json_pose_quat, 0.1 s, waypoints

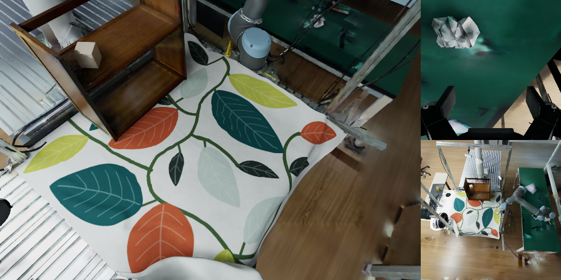R -517 110 134, 12 -41 -90, 97 26 1, 87. Camera 774 312 756, -41 -26 -87, -61 79 5
{"arm": {"position": [-0.517, 0.110, 0.134], "rotation": [0.177, 0.595, 0.773, -0.132], "gripper": 0.087}}

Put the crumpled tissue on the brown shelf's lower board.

{"arm": {"position": [-0.581, 0.106, 0.080], "rotation": [0.176, 0.581, 0.784, -0.127], "gripper": 0.088}}
